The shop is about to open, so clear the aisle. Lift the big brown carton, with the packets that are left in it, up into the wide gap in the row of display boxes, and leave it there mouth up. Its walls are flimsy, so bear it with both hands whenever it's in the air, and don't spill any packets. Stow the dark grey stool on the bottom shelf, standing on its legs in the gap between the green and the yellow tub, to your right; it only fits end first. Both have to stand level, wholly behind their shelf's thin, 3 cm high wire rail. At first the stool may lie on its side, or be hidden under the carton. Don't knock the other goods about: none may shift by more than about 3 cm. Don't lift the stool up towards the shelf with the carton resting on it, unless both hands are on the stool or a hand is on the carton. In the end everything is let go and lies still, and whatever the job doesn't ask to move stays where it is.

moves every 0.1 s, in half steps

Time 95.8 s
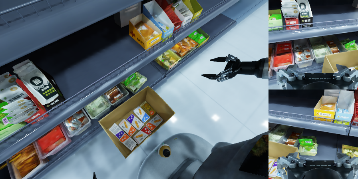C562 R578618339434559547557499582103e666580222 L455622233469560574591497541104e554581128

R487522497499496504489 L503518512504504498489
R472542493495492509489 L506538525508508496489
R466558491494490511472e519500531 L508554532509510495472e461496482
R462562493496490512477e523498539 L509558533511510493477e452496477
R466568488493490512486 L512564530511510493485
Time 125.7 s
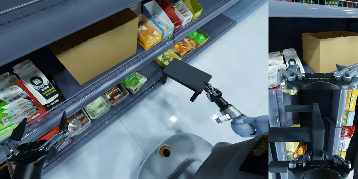C562 R606672354461508592493400505028e672586263 L436587275479521596598501521102e502584128

R451506555
R447504550
R443504546
R459504529
R461502530
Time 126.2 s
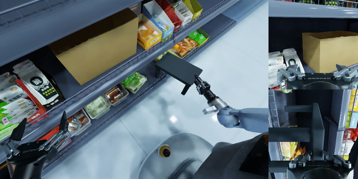C562 R595673365463507593494400505028e665593267 L436587275479521596598501521102e502584128

R452508538
R438502545e466530514
R457498532e475520506
R464500533
R455504543
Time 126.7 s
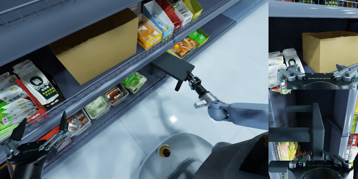C562 R583675375463508593494400506028e659598271 L436587275479521596598501521102e502584128

R441500548500498497490
R458500530
R461502530
R449506538
R440500547500498497490
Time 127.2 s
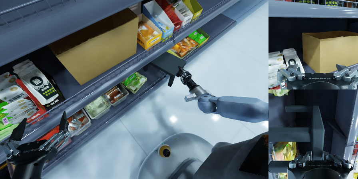C562 R571675385463509592493400507028e650603277 L436587275479521596598501521102e502584128

R458498533
R461500533e468516508
R452506538498498496490e457520512
R443498549
R463494537
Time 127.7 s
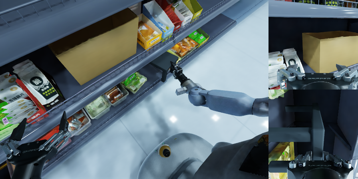C562 R559675395463510592492401507028e640607282 L436587275479521596598501521103e502584128

R461500533
R452508538498500496490
R440502547
R457496535
R462514531498498496490
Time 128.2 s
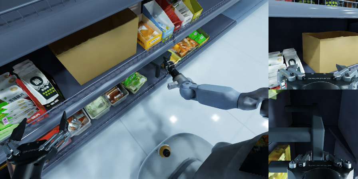C562 R549676404463511592491401508028e629610288 L436587275479521596598501521103e502584128

R458530536
R458520533
R474528523
R488546516
R495538506
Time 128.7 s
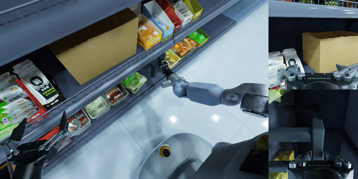C562 R541684410463512592491401509028e614611293 L436587275479521596598501521103e502584128

R502532501
R504528498
R502532494498498496490
R505528494497498495490
R506532492497500495490
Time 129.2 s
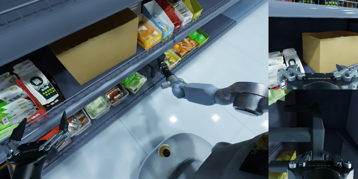C562 R541687411463510592491401507028e607611295 L436587275479521596598501521103e502584128

R507536491497500495490
R509540489494498495490
R512540489494498495490
R510542487493500492490
R510542487493500492490
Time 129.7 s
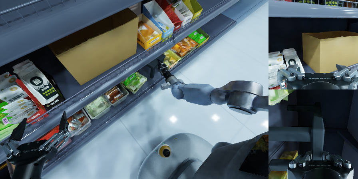C562 R542690411463510592491401507029e602610296 L436587275479521596598501521103e502584128

R510540487495498493490
R510538487495498493490
R508534486493498492490
R507528488492498494490e511502496
R507528488494498495490
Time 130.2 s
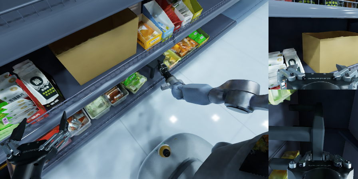C562 R542691411463510592491401507030e600610296 L436587275479521596598501521103e502584128

R508528486494500495490
R507528488495500493490
R505518491
R502510494
R500506497
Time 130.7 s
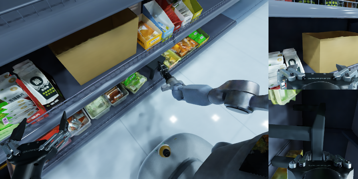C562 R543694409463513592489401509031e600610296 L436587275479521596598501521103e502584128

R501504498
R501504498
R500502497498500499514
R500498497498500499505
R501494498500500500517
R500486500502500501512
R500484503503500502529
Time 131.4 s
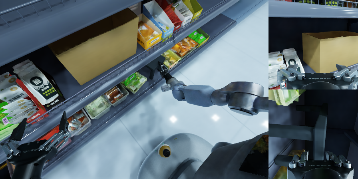C562 R543695408463515592487401511051e604611294 L436587275479521596598501521103e502584128

R498480503503500502523
R505480484503500502519
R515478466503500502509
R523480449503500502514
R522472443502498504511
